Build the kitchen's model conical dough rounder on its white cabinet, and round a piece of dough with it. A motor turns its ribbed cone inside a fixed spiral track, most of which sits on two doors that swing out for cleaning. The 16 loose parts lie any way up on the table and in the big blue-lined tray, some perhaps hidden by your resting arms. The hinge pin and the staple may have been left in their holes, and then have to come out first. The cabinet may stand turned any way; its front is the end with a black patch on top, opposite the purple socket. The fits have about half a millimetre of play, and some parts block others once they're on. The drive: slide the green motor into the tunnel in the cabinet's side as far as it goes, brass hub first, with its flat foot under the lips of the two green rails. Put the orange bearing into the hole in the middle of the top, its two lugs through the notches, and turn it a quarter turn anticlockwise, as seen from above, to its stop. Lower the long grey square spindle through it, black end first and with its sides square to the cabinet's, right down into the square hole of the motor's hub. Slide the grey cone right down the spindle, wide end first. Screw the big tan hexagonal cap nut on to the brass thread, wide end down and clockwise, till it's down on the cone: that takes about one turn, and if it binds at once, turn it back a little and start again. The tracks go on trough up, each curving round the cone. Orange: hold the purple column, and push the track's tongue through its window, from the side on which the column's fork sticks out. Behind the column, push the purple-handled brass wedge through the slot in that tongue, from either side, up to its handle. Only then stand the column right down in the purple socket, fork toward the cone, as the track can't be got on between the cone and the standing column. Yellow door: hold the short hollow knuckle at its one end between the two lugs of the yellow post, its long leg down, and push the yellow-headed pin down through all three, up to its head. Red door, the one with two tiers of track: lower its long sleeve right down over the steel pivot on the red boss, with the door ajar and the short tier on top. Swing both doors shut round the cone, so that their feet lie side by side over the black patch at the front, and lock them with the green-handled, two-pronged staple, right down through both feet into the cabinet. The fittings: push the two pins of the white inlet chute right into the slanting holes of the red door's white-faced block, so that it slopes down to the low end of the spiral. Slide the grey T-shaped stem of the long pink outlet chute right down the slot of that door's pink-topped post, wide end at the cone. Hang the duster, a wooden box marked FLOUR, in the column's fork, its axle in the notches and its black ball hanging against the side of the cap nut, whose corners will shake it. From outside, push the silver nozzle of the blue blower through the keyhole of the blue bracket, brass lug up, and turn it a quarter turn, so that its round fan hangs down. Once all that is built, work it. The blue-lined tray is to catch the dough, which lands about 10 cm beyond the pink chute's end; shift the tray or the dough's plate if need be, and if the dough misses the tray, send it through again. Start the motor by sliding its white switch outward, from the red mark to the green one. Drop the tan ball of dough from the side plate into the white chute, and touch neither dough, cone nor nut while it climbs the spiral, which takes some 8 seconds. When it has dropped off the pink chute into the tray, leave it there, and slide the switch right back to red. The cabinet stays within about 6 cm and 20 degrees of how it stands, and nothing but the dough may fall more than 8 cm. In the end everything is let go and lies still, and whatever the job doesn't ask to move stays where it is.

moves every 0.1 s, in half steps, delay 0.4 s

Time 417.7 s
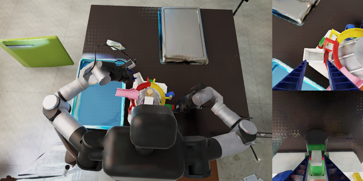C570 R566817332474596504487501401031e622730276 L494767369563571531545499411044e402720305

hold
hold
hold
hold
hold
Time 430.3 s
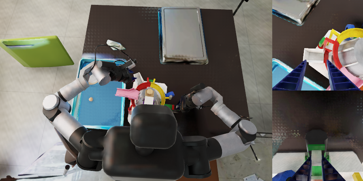C570 R565817332474597504487501401020e622730277 L495767369563571531545499411044e402720305

R490500501
R490500501
R490500501
R490500501
R490500501
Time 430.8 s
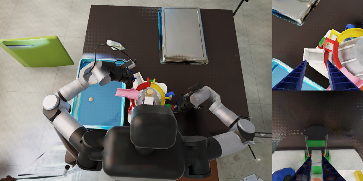C570 R563817333474597504487501401020e621731278 L495767369563571531545499411044e402720305

R490498501
R490498501
R490500499
R490500499
R490500499
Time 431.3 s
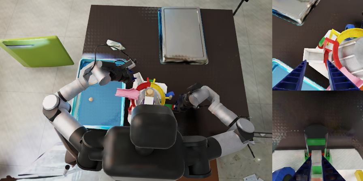C570 R562817333475597504487501401020e620731279 L495767369563571531545499411044e402720305

R490500499
R490500499
R490500499
R496500500
R500500500500500500490
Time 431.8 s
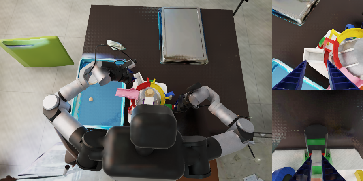C570 R562817333475597504487501401020e620731279 L495767369563571531545499411044e402720305

R500500500500500500514
R498498500500500500513
R500500500500500500510
hold
hold
hold
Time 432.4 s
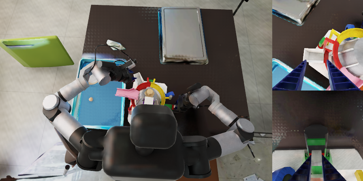C570 R562817333475597504487501401021e620731279 L495767369563571531545499411044e402720305

R504490498
R506480499
R508468501
R510460501
R512454501
R514450501
R508468503
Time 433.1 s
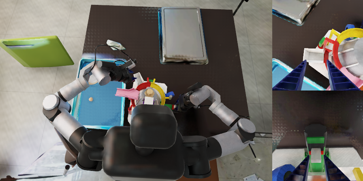C570 R563814333475597504487500401031e621729278 L495767369563571531545499411044e402720305

R502490504
hold
hold
hold
hold
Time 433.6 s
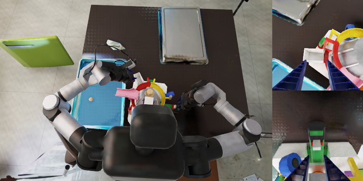C570 R565805333475597504487501401031e623724277 L495767369563571531545499411044e402720305

hold
hold
hold
hold
hold
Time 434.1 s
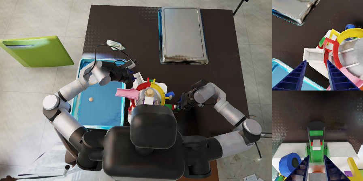C570 R565805333475597504487501401031e623724277 L495767369563571531545499411044e402720305

hold
hold
hold
hold
hold
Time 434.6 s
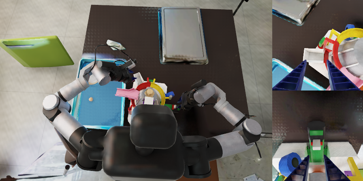C570 R565805333475597504487501401031e623723277 L495767369563571531545499411044e402720305

done
